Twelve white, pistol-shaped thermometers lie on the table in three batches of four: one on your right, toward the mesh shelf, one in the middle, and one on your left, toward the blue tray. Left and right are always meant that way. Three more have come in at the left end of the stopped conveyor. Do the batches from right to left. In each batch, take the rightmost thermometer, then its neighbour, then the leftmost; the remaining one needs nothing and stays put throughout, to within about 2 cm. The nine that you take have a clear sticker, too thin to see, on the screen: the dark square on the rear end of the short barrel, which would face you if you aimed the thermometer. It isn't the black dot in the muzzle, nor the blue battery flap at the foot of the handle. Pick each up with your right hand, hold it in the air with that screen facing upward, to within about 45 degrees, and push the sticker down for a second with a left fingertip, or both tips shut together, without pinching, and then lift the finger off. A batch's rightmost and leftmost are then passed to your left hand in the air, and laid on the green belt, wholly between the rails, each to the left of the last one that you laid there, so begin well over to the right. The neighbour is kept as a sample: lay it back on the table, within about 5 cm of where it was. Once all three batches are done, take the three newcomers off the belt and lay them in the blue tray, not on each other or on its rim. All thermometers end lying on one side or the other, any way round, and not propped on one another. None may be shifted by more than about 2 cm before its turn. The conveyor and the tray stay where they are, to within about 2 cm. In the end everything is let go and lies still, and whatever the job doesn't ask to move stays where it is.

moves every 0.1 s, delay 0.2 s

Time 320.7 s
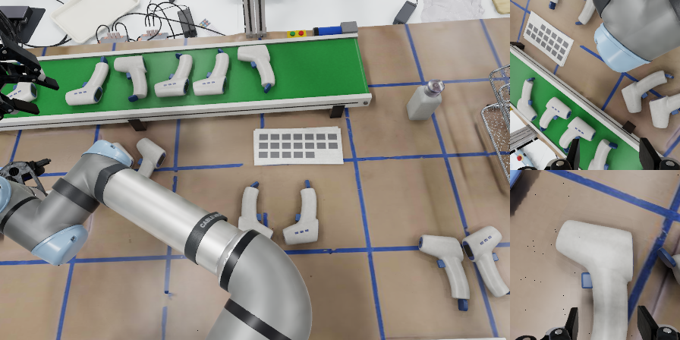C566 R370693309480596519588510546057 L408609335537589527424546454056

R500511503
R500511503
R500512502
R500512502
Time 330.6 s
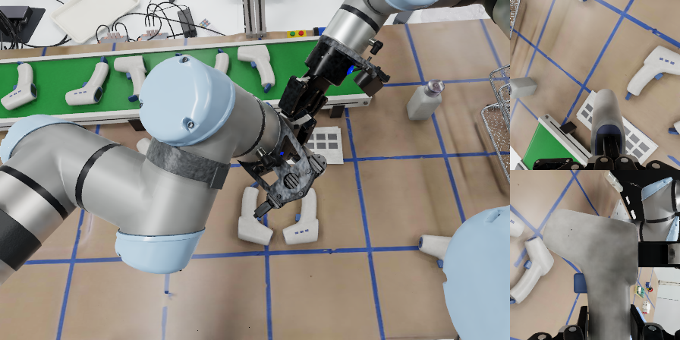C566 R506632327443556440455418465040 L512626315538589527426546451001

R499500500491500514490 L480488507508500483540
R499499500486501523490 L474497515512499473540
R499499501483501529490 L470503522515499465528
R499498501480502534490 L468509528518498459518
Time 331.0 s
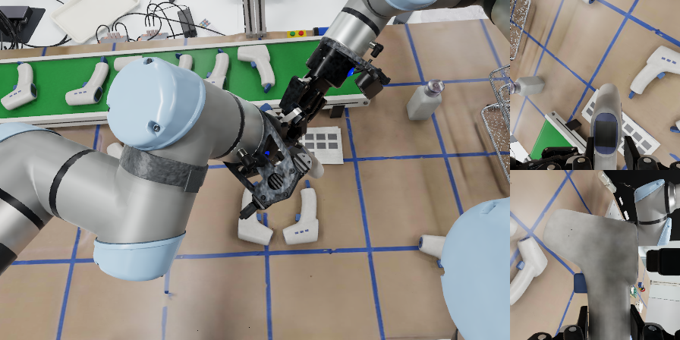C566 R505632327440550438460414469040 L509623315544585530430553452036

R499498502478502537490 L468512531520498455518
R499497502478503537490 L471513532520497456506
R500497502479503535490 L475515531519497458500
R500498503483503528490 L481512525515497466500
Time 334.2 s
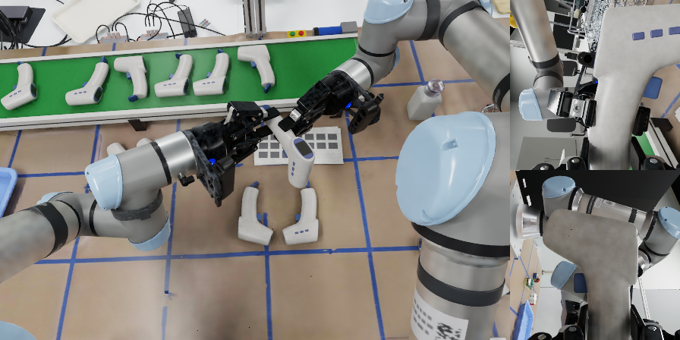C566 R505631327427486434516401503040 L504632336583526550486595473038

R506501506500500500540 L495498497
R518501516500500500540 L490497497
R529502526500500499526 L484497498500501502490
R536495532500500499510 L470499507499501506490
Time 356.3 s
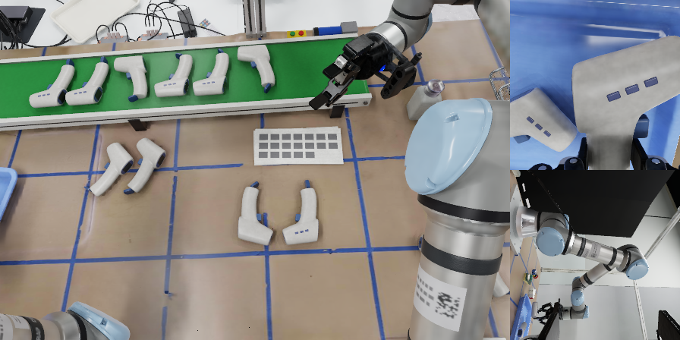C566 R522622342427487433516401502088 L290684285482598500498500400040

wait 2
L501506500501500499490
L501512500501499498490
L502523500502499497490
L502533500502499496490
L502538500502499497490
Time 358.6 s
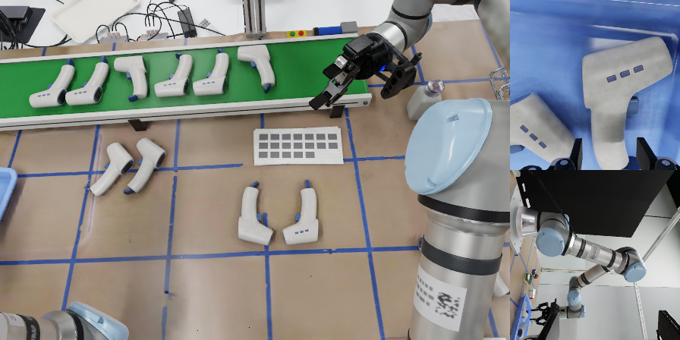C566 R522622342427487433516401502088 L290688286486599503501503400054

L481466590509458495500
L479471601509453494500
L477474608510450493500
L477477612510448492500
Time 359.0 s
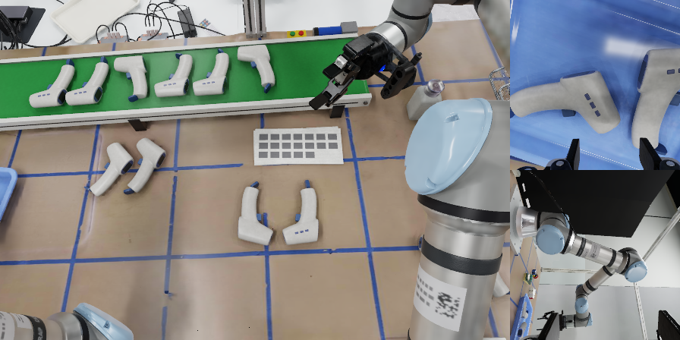C566 R522622342427487433516401502088 L287678301487599505527509404057

L477480614510448491500
L477484615509447491500
L476487615509447490500
L476492616508447490500
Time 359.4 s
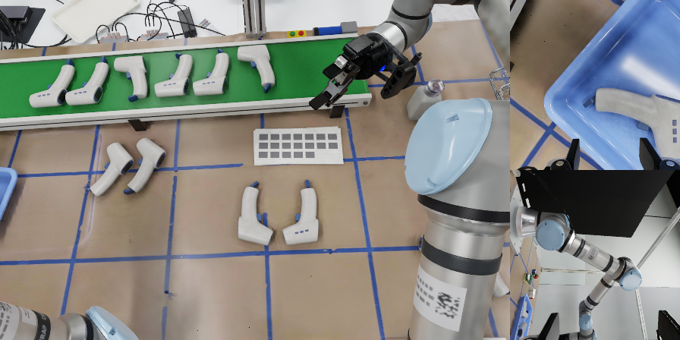C566 R522622342427487433516401502088 L280672327490599509565513425057

L476496616508448489500
L477502615507448489500
L478506613507449488500
L481509600506455489500
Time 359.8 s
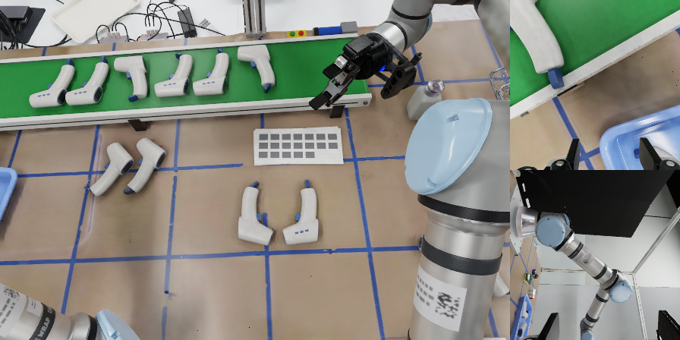C566 R522622342427487433516401502088 L274670355493599513592511461057

L484511587505460490500
L490510562503471493500
L494508541502481495500
L498506524501489497500
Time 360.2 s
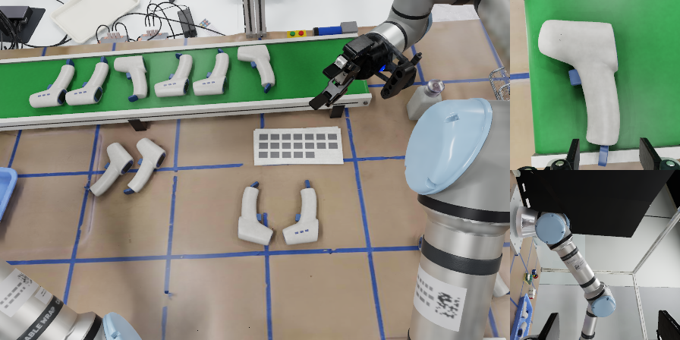C566 R522622342427487433516401502088 L268671380497599516600504500057

L500504513501494498500
L500502506500497499500
L501501503
L501501502
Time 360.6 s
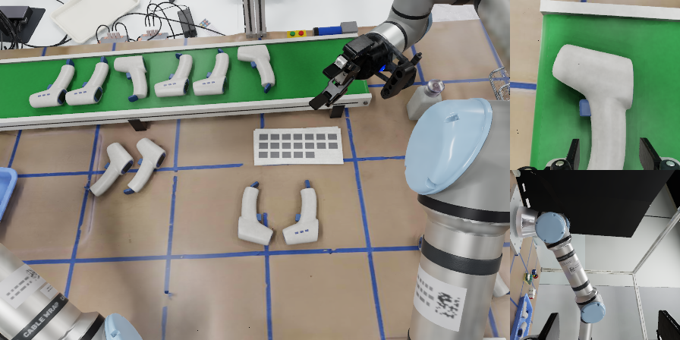C566 R522622342427487433516401502088 L267672387497598517599500512057

hold
hold
hold
hold
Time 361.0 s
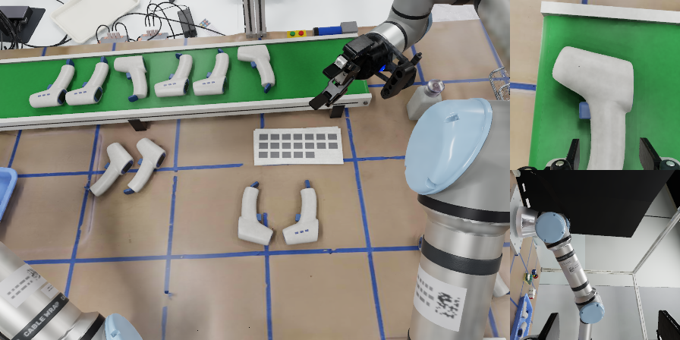C566 R522622342427487433516401502088 L267673388498598517599500513057

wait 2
L500503499
L500506500
L500510500
L500511500
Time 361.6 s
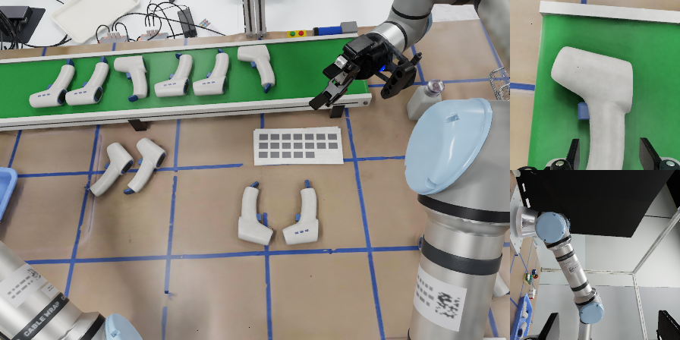C566 R522622342427487433516401502088 L267673388498599517599500513057

L500513500
L500514500
L500514500
L500514500
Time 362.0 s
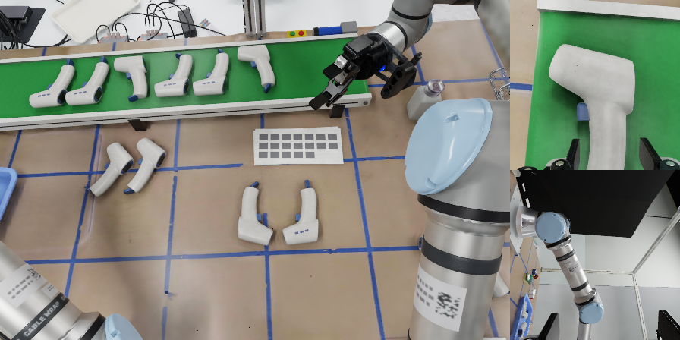C566 R522622342427487433516401502088 L267675388498599517599500513057

L500514500
L500514500
L500513500
L500512500
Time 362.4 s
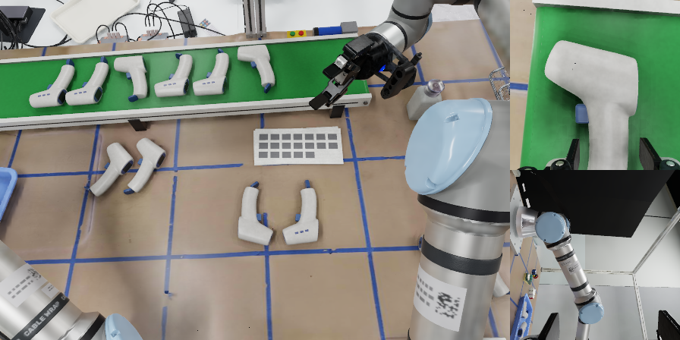C566 R522622342427487433516401502088 L267678388498599517599500513057

L500508500
L500506500
L500503500
L500502500
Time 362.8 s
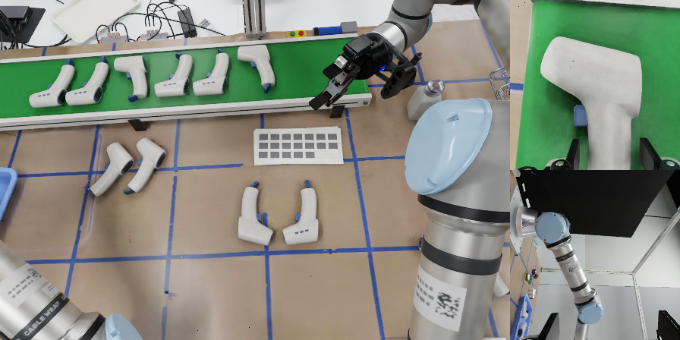C566 R522622342427487433516401502088 L267681388498599517599500513057

hold
hold
L500501500500501500460
L500501499500501500460
L500501500500501500460
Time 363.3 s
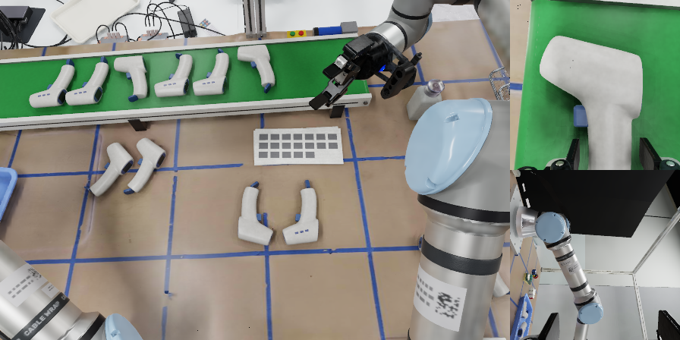C566 R522622342427487433516401502088 L267682388498599517599500513057

hold
L500495500500500500460
L500491500500500500461
L500476500500500500461
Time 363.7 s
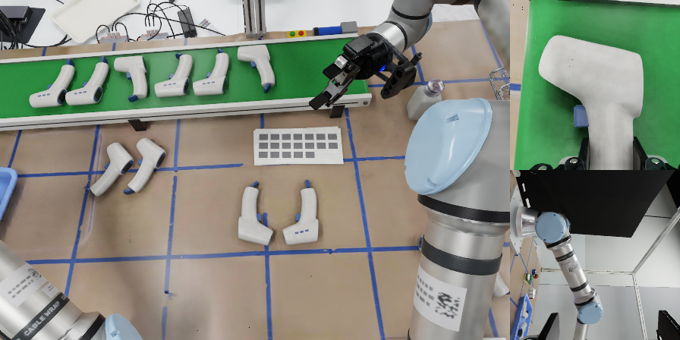C566 R522622342427487433516401502088 L267682388498599517599500512040

L500460500500500500461
L501452497
L503447494
L512458478
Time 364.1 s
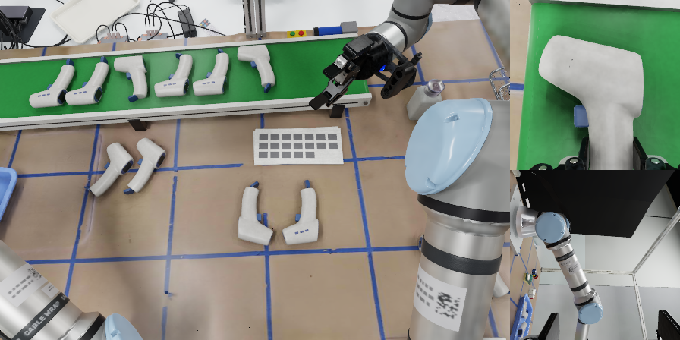C566 R522622342427487433516401502088 L267679388498599517599500512040

L520470463
L533483442501499500490
L543491425
L551498412501498500490
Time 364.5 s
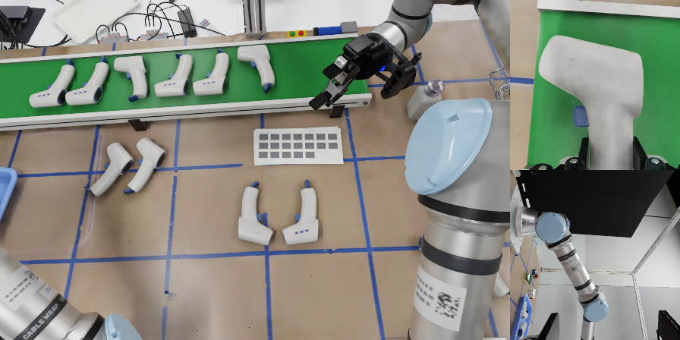C566 R522622342427487433516401502088 L270669384498599517599500512040

L556502404
L558507400
L559511398
L559516398500498501490
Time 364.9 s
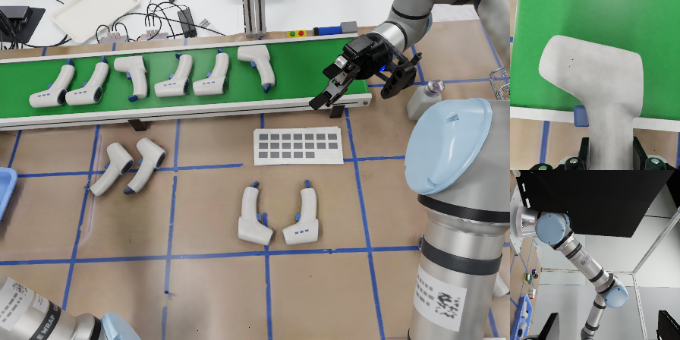C566 R522622342427487433516401502088 L281668365498599517599499513040

L559520399
L557527402
L556532404
L548535417
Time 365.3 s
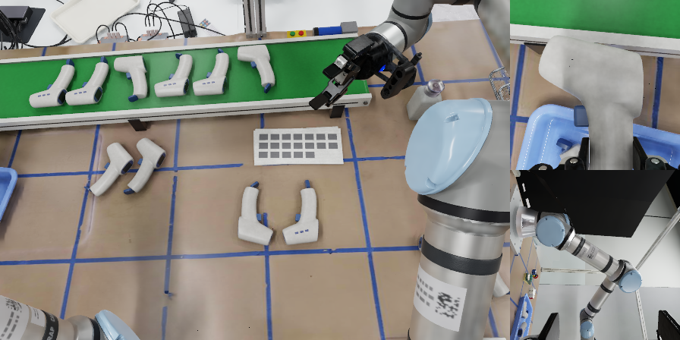C566 R522622342427487433516401502088 L295672340498599517599500514040

L541535429
L529527450
L520519467
L511511481
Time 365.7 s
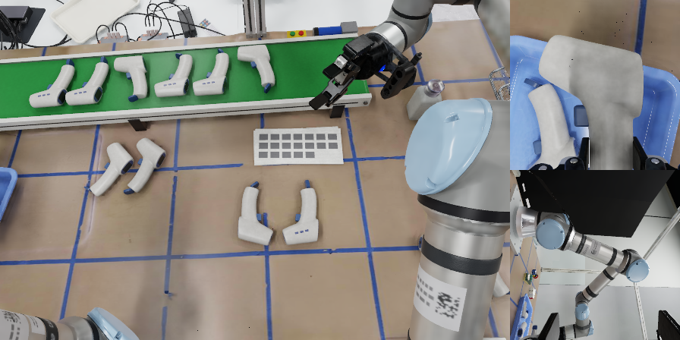C566 R522622342427487433516401502088 L307681320498599517599500515040

L506505490
L502501496
L501499498
hold
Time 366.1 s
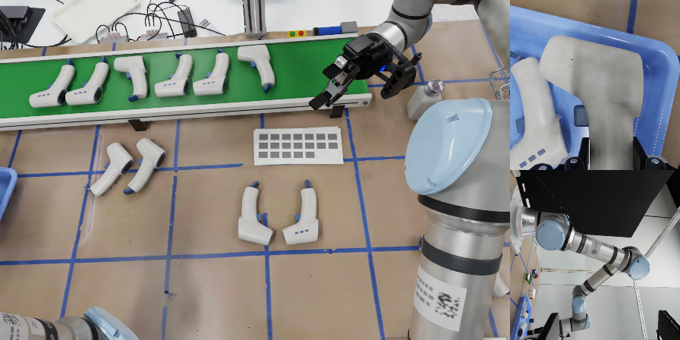C566 R522622342427487433516401502088 L310685313498599517599500515040

L499498500
hold
hold
hold
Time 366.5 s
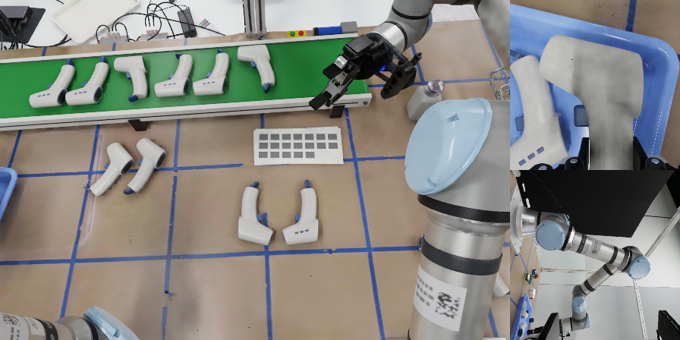C566 R522622342427487433516401502088 L311684313497599517599500515040

L499505500
L499511500
L499522500499500500490
L499532499
L500538499
L501541499
L501537499
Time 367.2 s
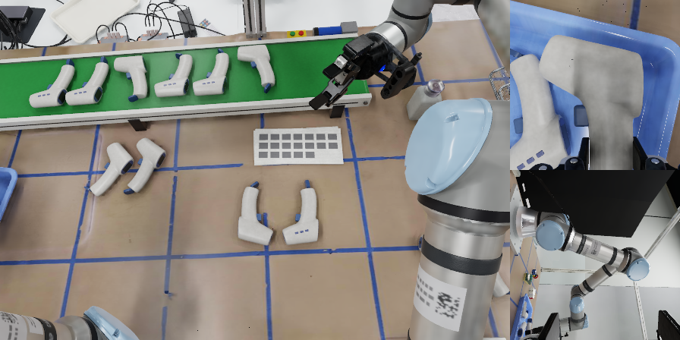C566 R522622342427487433516401502088 L310688313497598517599501515040

L502533499
L502524499
L502517500
L502511500499501500514
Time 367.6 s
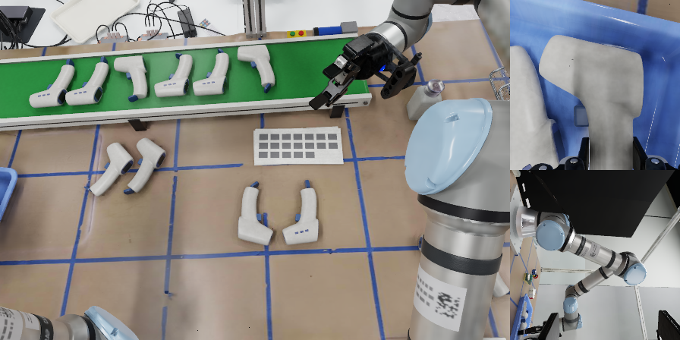C566 R522622342427487433516401502088 L310696313497599517599501515040

L501507500499501500512
L501502499499501500512
L501498499499500500512
L501480500499500499509
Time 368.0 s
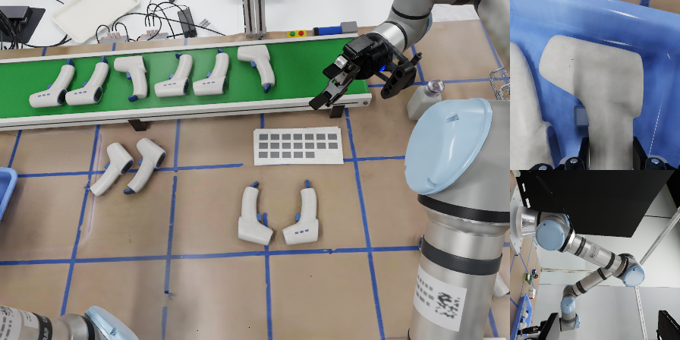C566 R522622342427487433516401502088 L310699313497599516599501515041

L501463500
L500439500500500500537
L500421500500500500537
L501417500500500500537
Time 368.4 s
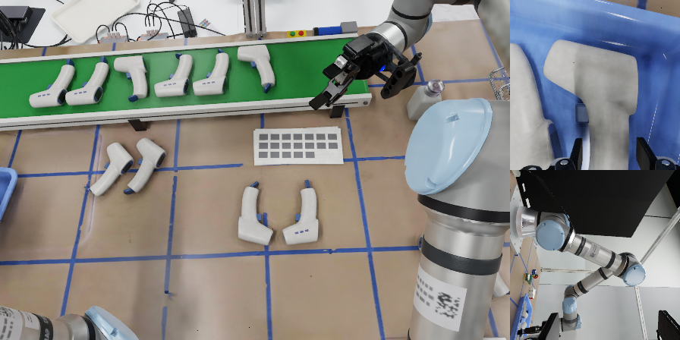C566 R522622342427487433516401502088 L310696313497599515599500515052

L501418500500500500536
L501436500500500500522
L501453500500500500507
L501471500
